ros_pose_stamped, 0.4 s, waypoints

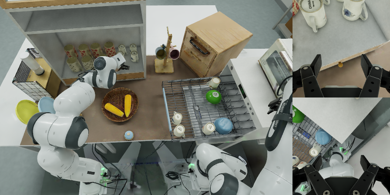R 137 -585 431, -1 0 -100, -73 -68 1, 88. L 672 157 197, 58 -22 -78, -30 -95 4, 71. Camera -89 18 1090, 49 -2 -87, -5 -100 0
right_pose: {position: {x: 0.1367, y: -0.5847, z: 0.4311}, orientation: {x: 0.917, y: -0.398, z: -0.002, w: 0.003}}
right_gripper: {position: 0.0879}
left_pose: {position: {x: 0.6720, y: 0.1570, z: 0.1970}, orientation: {x: 0.934, y: -0.138, z: 0.323, w: 0.068}}
left_gripper: {position: 0.0706}

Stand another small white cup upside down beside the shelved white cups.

right_pose: {position: {x: 0.1365, y: -0.5849, z: 0.4312}, orientation: {x: 0.917, y: -0.398, z: -0.002, w: 0.003}}
right_gripper: {position: 0.0880}
left_pose: {position: {x: 0.5818, y: 0.0998, z: 0.2526}, orientation: {x: 0.853, y: -0.394, z: 0.311, w: 0.141}}
left_gripper: {position: 0.0703}
